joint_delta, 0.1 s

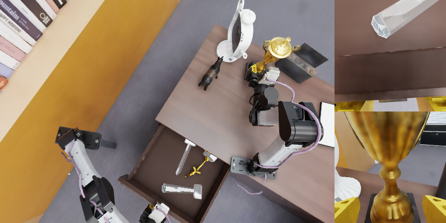R joints 7 112 26 81 9 1, 434 -371 98, 100 -3 -8, -3 -100 0, 65. L joints -131 158 131 -71 -24 -107, -264 -5 -71, 39 -17 -90, -43 -90 -2, 43. Camera -20 -16 958, 22 4 -98, 16 -99 0

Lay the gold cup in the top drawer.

R494526532531489495501 L500500500500500500501
